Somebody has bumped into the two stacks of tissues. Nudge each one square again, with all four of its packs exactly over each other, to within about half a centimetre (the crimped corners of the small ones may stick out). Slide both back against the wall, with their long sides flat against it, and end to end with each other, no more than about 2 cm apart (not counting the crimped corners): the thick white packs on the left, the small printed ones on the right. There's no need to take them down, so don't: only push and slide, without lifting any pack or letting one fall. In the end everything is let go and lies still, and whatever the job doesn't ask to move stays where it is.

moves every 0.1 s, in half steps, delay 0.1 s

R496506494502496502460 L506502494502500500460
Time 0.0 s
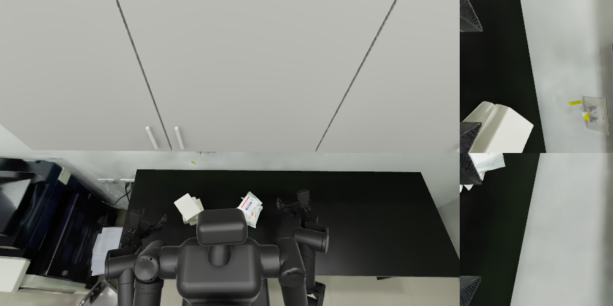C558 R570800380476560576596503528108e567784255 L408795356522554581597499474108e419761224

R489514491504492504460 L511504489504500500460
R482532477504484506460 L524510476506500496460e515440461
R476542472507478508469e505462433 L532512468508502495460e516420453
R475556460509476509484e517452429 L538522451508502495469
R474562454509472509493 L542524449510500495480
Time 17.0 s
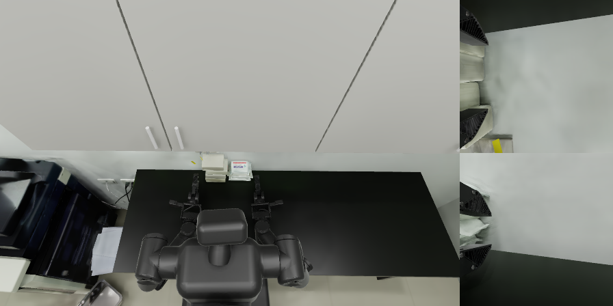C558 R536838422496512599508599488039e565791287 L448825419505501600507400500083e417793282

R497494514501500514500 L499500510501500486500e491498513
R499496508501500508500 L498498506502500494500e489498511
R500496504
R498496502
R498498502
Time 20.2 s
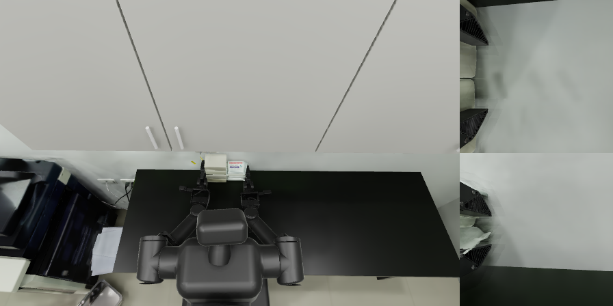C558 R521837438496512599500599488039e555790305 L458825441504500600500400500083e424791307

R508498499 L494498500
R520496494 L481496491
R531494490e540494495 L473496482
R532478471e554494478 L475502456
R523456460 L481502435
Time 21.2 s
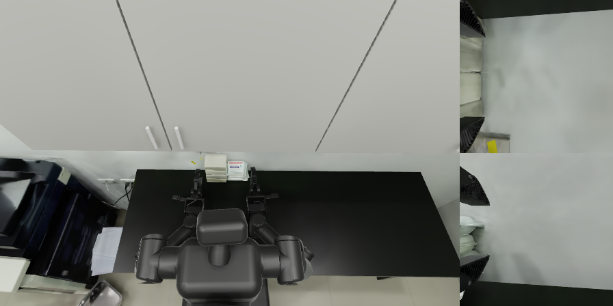C558 R529823425495511599500599489078e571789293 L452821423505500600499400500106e411790291

R510452415500500500530 L488452419
R502464426498500500519 L493456432
R500478444498498500508e514492451 L496470450
R500492472e504498470 L500486474
R503504488 L501498490
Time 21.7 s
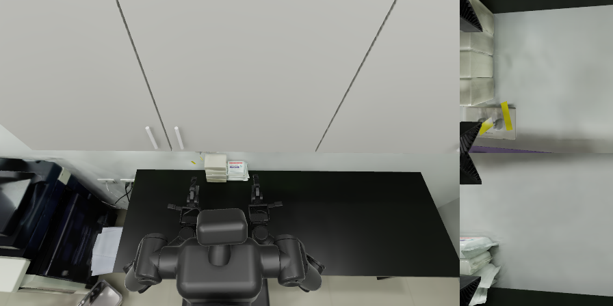C558 R530814411495511599501599489109e578786282 L449812409504499600499400499108e404788280

R502502496
hold
hold
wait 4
R499514508498500500460
R499526514496500500460
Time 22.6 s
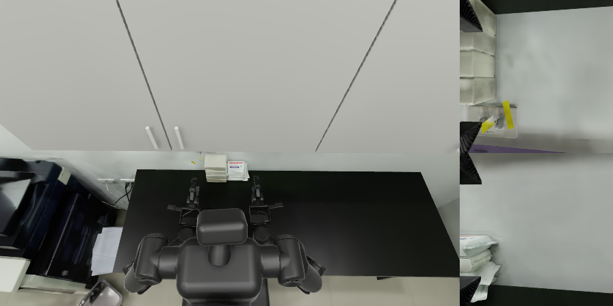C558 R530816410495512599501599488104e577787282 L449813409504500600499400500108e404788279

R500542526494502498460
R499552536492502499460
R497558538490500501460
R497558538492500501460
R499556540492502499461e464512529
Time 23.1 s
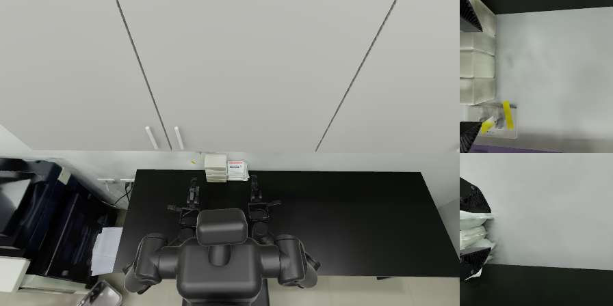C558 R530830418495520598501598480034e572789288 L449813409504500600499400500108e404788279

R497556540492502499474e460512531
R497544542494502500487
R496534546496502500500
R492522551
R488518549498500500500
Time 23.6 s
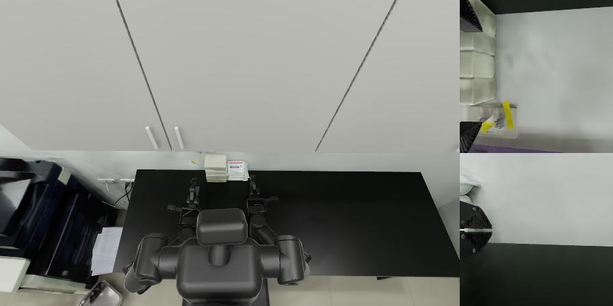C558 R529842428496526597502597474005e565790296 L449813409504500600499400500108e404788279

R483514545
R479508540
R474502528
R471498520
R473498512
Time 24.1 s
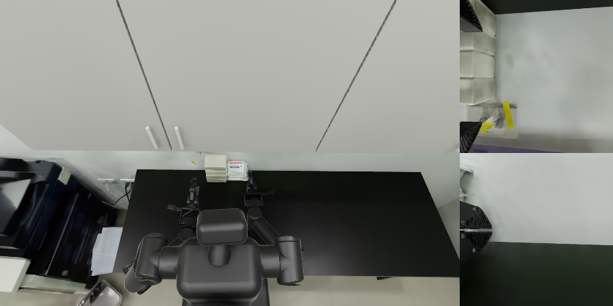C558 R525845436496527596502596473005e559790304 L449813409504500600499400500108e404788279

R479498510e496494520
R481498508e500494520
R481496508
R484498505
R486498505
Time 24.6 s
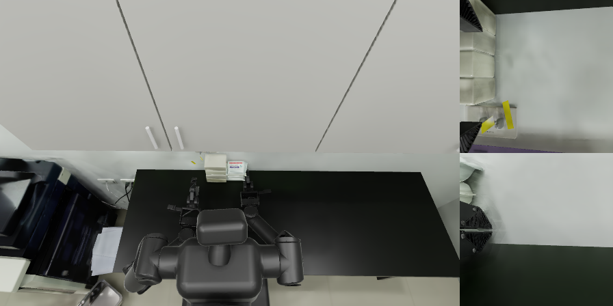C558 R521845437496527596502596473005e557789308 L449813409504500600499400500108e404788279

R490498503
R492498501
R500498502
R508498501
R520494498e528494504
R532492496e538494499
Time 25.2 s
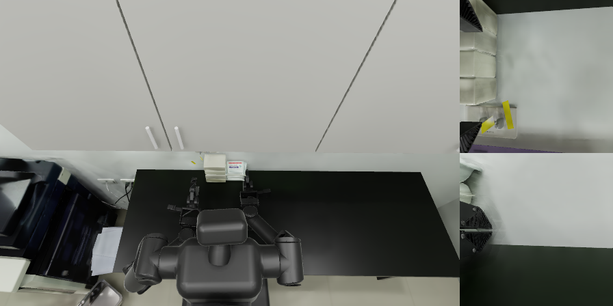C558 R522845437496527596501596473005e559789307 L449813409504500600499400500108e404788279

R531470484504500500500
R528454468506500500500
R522446448508500499540
R520438440508500501540
R511436435508498501540
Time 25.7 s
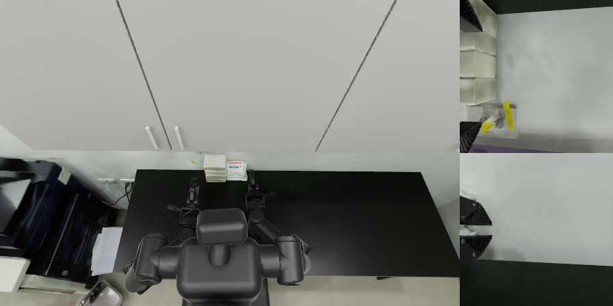C558 R528832428496521598501598479033e570788299 L449813409504500600499400500108e404788279

R509436433510498501540
R505438431510500501540e529494434
R505440431508500501540e523494434
R504458446506500502538
R505472462504500502526
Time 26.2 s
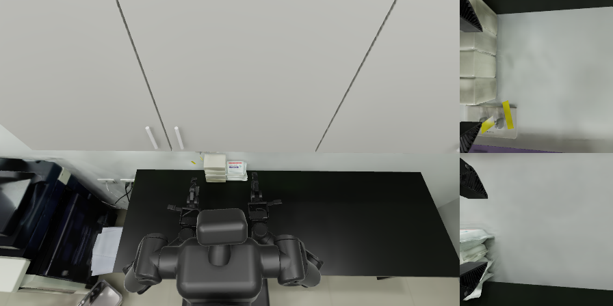C558 R530816413495513599501599488094e578786286 L449813409504500600499400500108e404788279

R503486482502500502514
R502496494500500500505
hold
hold
hold
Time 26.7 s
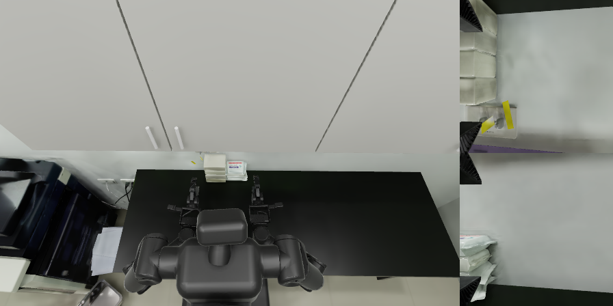C558 R530815410495512599501599488109e579786283 L449813409504500600499400500108e404788279

hold
hold
hold
hold
hold
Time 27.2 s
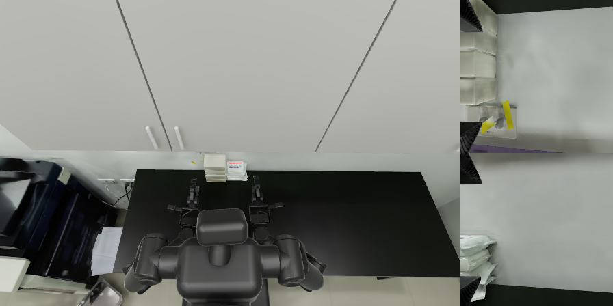C558 R530815410495512599501599488109e579786283 L449813409504500600499400500108e404788279

hold
hold
hold
hold
hold
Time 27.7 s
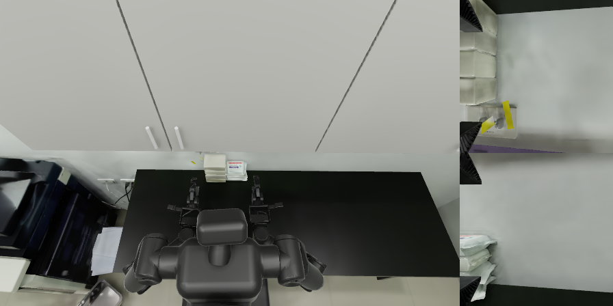C558 R530815410495512599501599488109e579786283 L449813409504500600499400500108e404788279

done
